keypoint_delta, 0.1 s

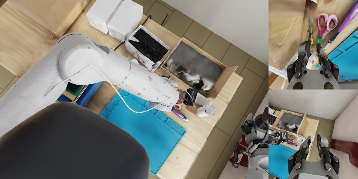R 403 694 53, 25 58 78, 95 2 -32, 21. L 145 909 173, 19 96 20, -27 25 -93, 17. Camera 941, 0 98 21, 100 0 0

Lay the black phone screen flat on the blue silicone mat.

R500500500504500498496500501 L502501504498500492501499500
